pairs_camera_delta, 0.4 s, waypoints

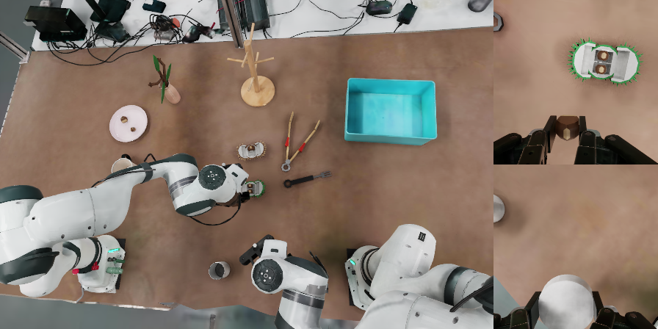R 99 350 1019, 14 28 95, 78 -62 7, 60. L -45 140 1133, 14 30 95, 98 -15 -10, 29. Camera 1247, -14 -27 -95

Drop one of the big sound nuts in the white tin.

R: position x=+0 y=+0 z=+0 rotation rx=+0.1 ry=+0.0 rz=+0.0 grip=-40 | L: position x=-54 y=+157 z=-59 rotation rx=+1.4 ry=-0.6 rz=-1.0 grip=-29
